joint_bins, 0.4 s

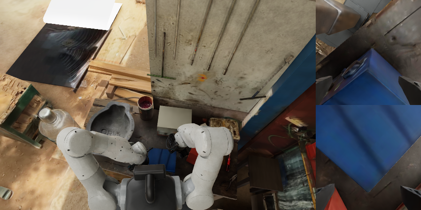R joints -112 83 96 -133 59 -12 19, 274 -152 158, 0 14 -99, 82 57 8, 79. L joints 123 73 -130 -143 29 -26 -17, 186 41 163, 0 -13 -99, 83 55 -7, 80. Camera -99 -34 1329, 52 -1 -86, -4 -100 -1

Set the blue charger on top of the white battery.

116 129 129 128 126 133 118 255 137 134 131 128 133 142 123 255
